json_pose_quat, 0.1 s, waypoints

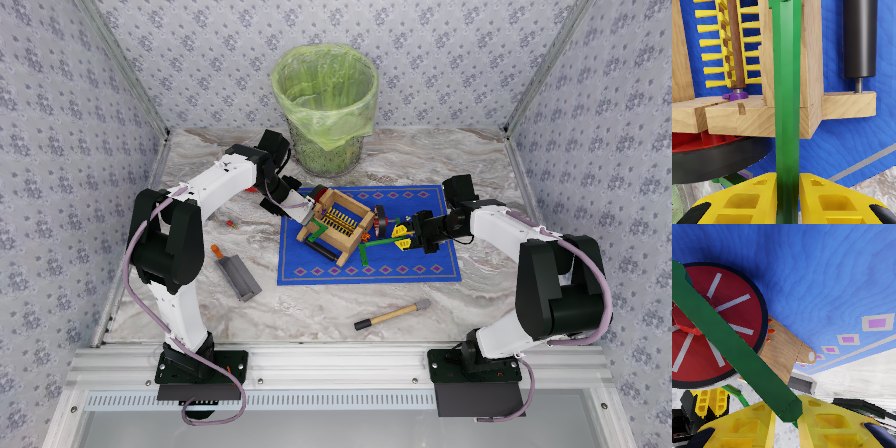R 284 -154 93, 13 73 -67, -92 -17 -36, 10. L 374 104 94, 9 -37 -92, -74 59 -31, 10. Camera -112 -2 853, 50 0 -87, 0 -100 -1
{"right": {"position": [0.284, -0.154, 0.093], "rotation": [0.365, -0.744, 0.531, 0.174], "gripper": 0.010}, "left": {"position": [0.374, 0.104, 0.094], "rotation": [0.035, 0.409, -0.892, 0.191], "gripper": 0.010}}

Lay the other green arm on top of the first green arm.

{"right": {"position": [0.284, -0.153, 0.093], "rotation": [0.368, -0.745, 0.529, 0.172], "gripper": 0.000}, "left": {"position": [0.369, 0.102, 0.095], "rotation": [0.042, 0.403, -0.895, 0.188], "gripper": 0.000}}
